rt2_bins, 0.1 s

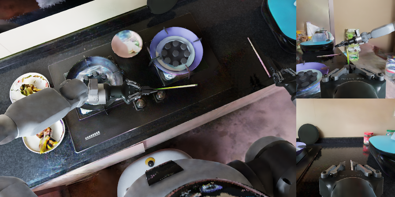R 291 -629 78, 97 -5 -24, -5 -100 0, 18. L 352 -111 145, -29 -94 -17, -96 30 0, 4. Camera 112 21 952, 26 -11 -96, -40 -92 0

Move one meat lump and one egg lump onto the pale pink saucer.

0 127 126 121 128 128 128 209 128 128 128 128 128 128 255
